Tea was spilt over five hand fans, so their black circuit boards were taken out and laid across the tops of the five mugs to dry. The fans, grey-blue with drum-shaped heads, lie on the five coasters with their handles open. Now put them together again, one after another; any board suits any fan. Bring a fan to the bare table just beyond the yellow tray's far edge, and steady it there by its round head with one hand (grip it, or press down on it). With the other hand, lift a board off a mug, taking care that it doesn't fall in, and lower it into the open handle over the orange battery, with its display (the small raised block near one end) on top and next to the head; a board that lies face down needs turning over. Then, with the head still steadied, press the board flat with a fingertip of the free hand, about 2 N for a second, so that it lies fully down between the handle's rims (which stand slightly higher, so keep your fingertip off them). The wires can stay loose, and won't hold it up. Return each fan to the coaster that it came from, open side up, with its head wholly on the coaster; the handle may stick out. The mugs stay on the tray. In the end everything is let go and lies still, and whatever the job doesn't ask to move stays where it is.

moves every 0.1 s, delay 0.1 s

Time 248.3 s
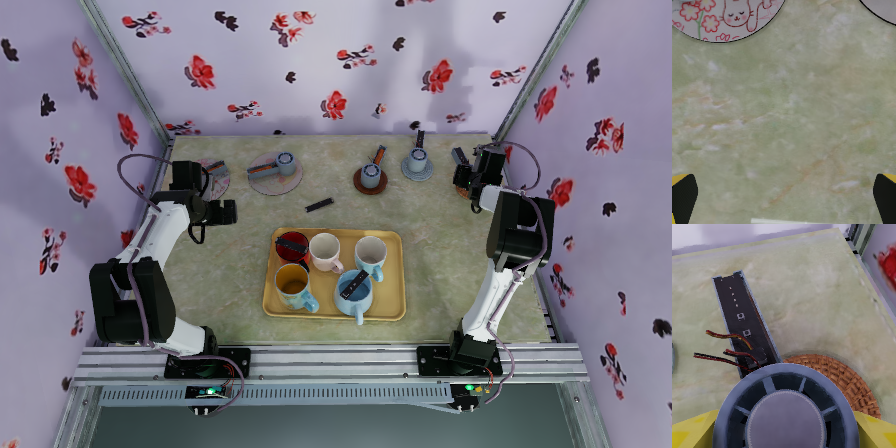C560 R604725422517562577597501478058 L416714377496589545600500510092

R516482507506505496490 L495471514514502502500
R516480507506505496490 L495470514514501502500
R516478507507505496490 L495470513513501502500
R516478507507504496490 L494470513513501502500
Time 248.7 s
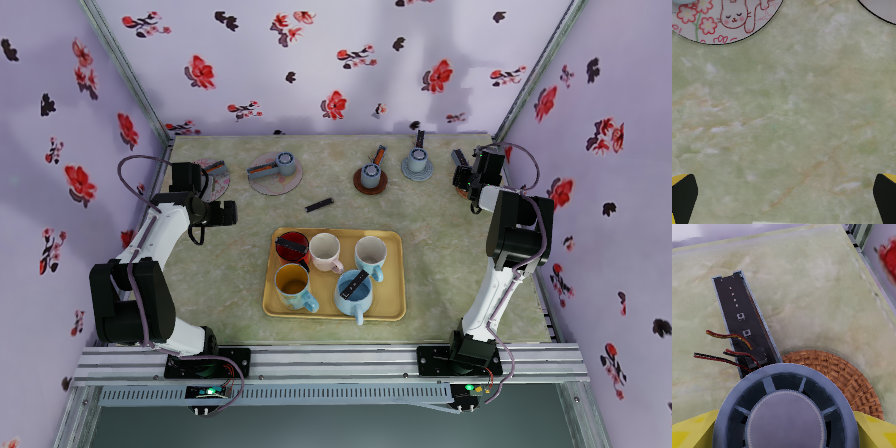C560 R604727422517562576597501477058 L416714377496589546600500508092

R515478507507504496490 L494469513513500502500
R514479507506504497490 L495472512512500501500
R511481506506503497490 L498480510508500501500
R506484505505501498490 L499489507504500500500
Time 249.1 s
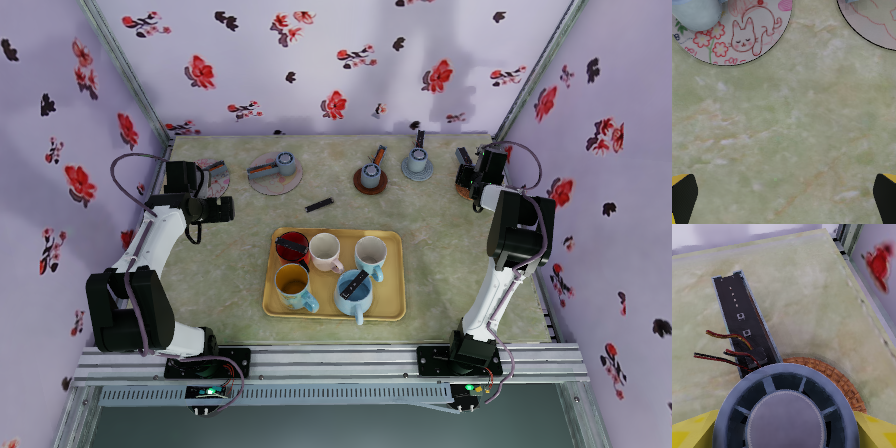C560 R607725423521561577597500474058 L415709379496585553600500508092

R502488504504500499490 L499494505
R500491503503500499490 L499495504
R499491502 L500496504
R499492502 L500498502
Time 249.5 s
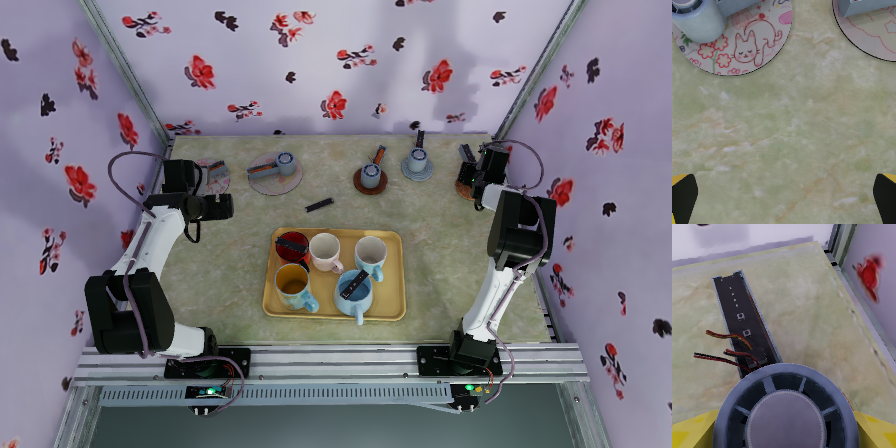C560 R608723424522559578596499473058 L415707380496583555600500508092

R499494501
R499494501
R499495500 L500502500
R498495500 L500502500
R499495500 L500503500
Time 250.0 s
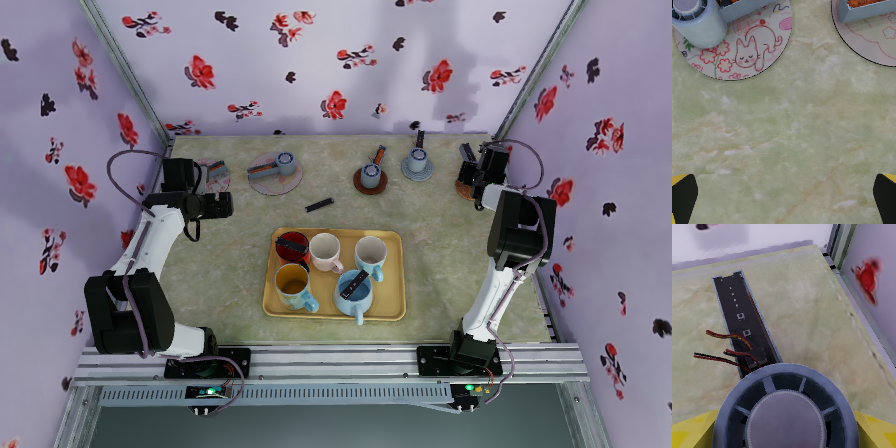C560 R608723424523558578596499473058 L415706381496583556600500508092

R499495500 L500503499
R499496500 L500504499
R499498500 L500503499
L500503499
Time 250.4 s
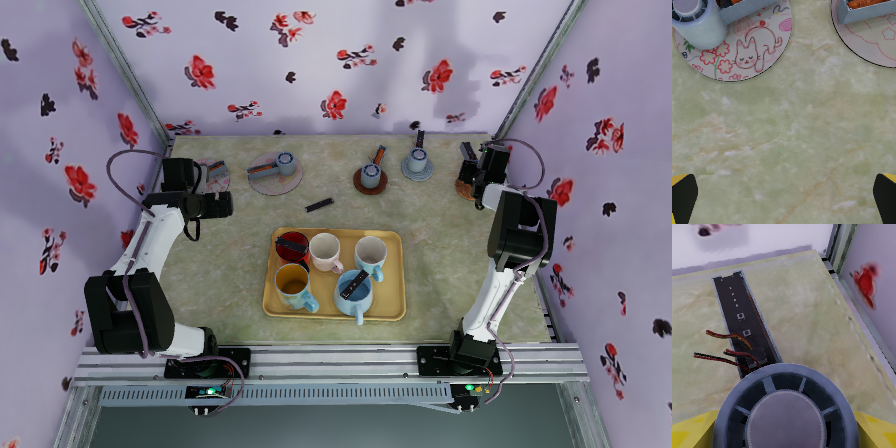C560 R608721424523557579596499473058 L415706381496583556600500508092

R499502500 L500503499
R499502500 L500502499
R499502500
R499502500
R499505499
R500508499498499501490
R500509499
R499513499
R499515499497499501490
R499517498496499501490
R499520498496499501490
R498523498495499501490
R498525498495499502490
R498528497494499502490
R498530497494499502490
R498532497493499502490
R498535496493499502490
R498538496492499502490
R498539496492499502490
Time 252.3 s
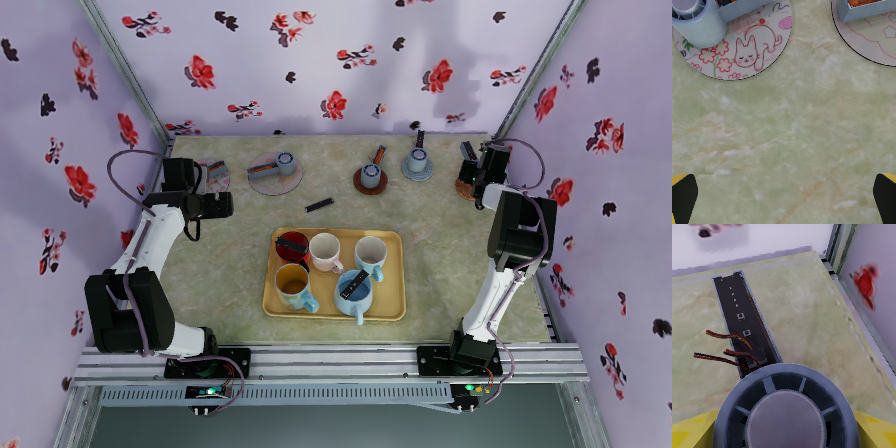C560 R608722424523557579596499473058 L415706381496583555600500508092

R498539496492499502490
R498539495492499502490
R498538495492499502490
R498538495492499502490
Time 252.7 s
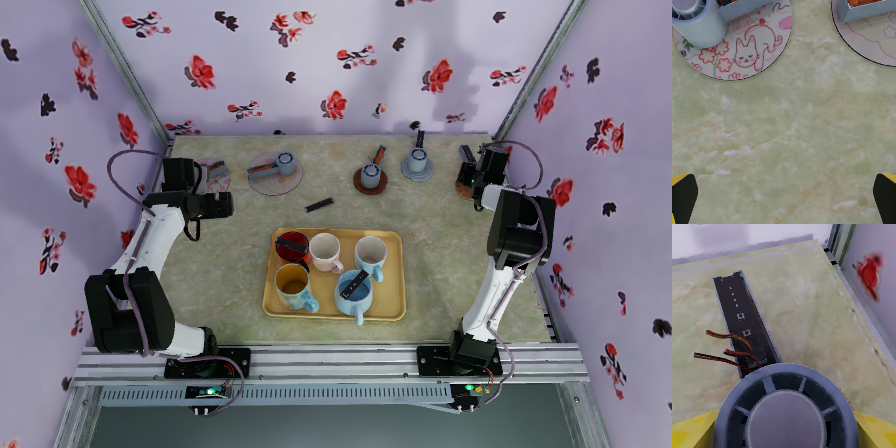C560 R608724424522559577596499473058 L415706381496583555600500508092

R498539495492499502490
R498539495492499502490
R498539494492499502490
R498539494492499502490
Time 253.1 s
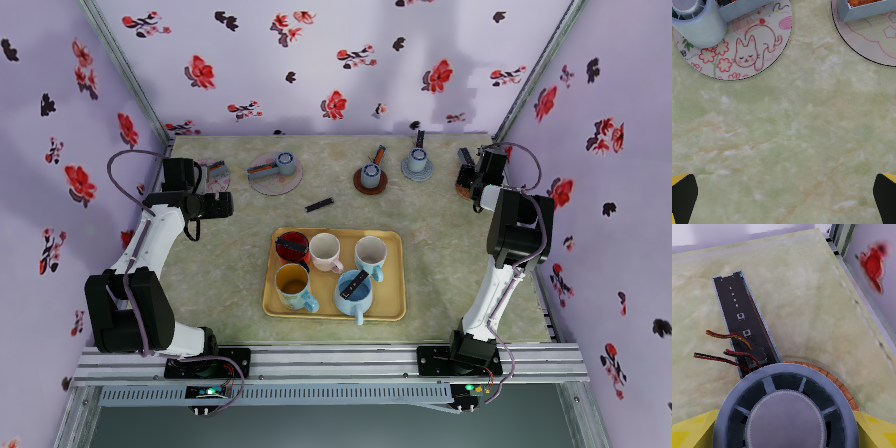C560 R608727424522561576596499473058 L415706381496583555600500508092

R498537494492499502490
R498538494492499502490
R497539494492499502490
R498539493492500502490
